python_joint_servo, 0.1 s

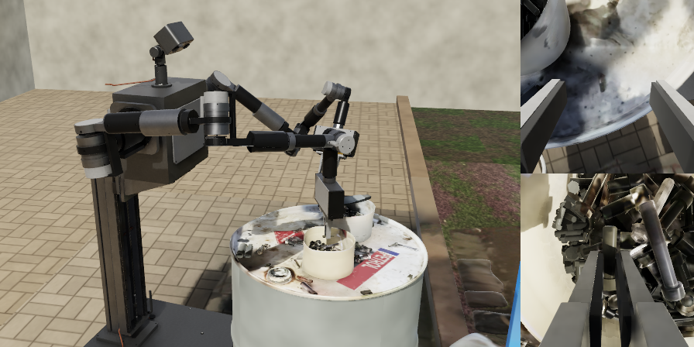R joints 8 87 -16 -50 106 83 16, 603 -149 102, 1 0 -100, 48 -87 1, 6. L joints -138 -71 126 -102 -73 106 40, 511 209 152, -9 -49 -87, -98 18 0, 44. Camera 945 -1680 856, -32 88 -34, 94 34 0
right.servo_j([0.143, 1.521, -0.282, -0.877, 1.851, 1.447, 0.283])
right.gripper.move(0.006)
left.servo_j([-2.415, -1.248, 2.195, -1.775, -1.279, 1.842, 0.694])
left.gripper.move(0.044)

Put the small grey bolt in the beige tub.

right.servo_j([0.123, 1.518, -0.290, -0.884, 1.841, 1.425, 0.284])
right.gripper.move(0.000)
left.gripper.move(0.043)
